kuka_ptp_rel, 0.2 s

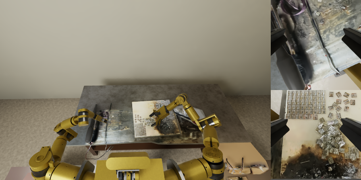R joints -39 50 61 -84 81 97 -51, 453 -188 127, -4 53 -85, 100 7 0, 89. L joints 23 67 -37 -110 -56 113 -58, 469 265 142, 31 -14 -94, -40 -92 0, 91. Camera -122 -19 1255, 65 -2 -76, -3 -100 1

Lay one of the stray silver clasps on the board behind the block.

R: PTP_REL {A1 0.10, A2 -0.08, A3 0.02, A4 -0.35, A5 0.03, A6 -0.02, A7 0.29}
R: GRIP(90.6)
L: PTP_REL {A1 -0.67, A2 2.94, A3 3.00, A4 4.89, A5 3.86, A6 -6.18, A7 4.82}
